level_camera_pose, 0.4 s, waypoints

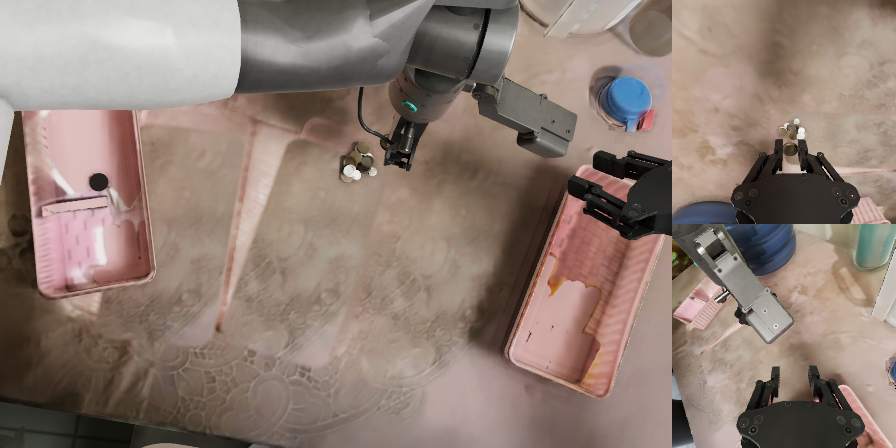R 285 663 180, -66 57 50, 72 27 64, 34. L 121 764 239, 0 100 0, -25 0 -97, 18. Camera 847, 7 98 19, 100 -8 0
R571666295434557550572527564034 L530691310500600500475500403018

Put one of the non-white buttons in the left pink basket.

R571666295434557550572527564033 L531691310500600500475500403013
